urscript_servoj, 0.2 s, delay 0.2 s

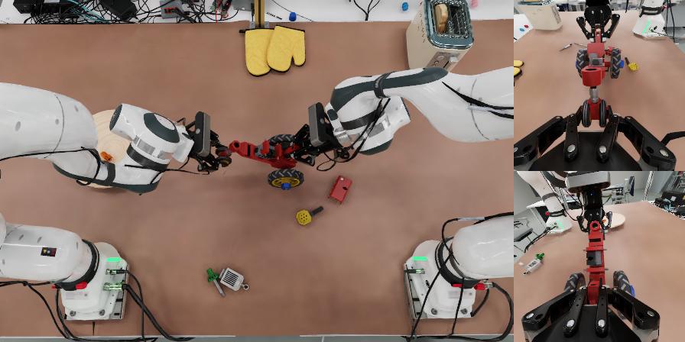R joints 2 8 45 -142 99 152 -134, 317 -72 148, -3 76 -65, 100 -1 -5, 17. L joints -6 4 -43 -147 -98 158 133, 315 127 127, 2 -66 -75, -100 -2 -1, 55. Camera -84 15 1045, 36 1 -93, -1 -100 -1
servoj([0.0331, 0.1482, 0.7855, -2.4697, 1.7304, 2.6537, -2.3381]) # right
rq_move(207) # right
servoj([-0.1010, 0.0716, -0.7503, -2.5671, -1.7038, 2.7629, 2.3262]) # left
rq_move(99) # left

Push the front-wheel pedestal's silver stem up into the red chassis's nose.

rq_move(255) # right
servoj([-0.1000, 0.0581, -0.7507, -2.5762, -1.7022, 2.7551, 2.3220]) # left
rq_move(213) # left
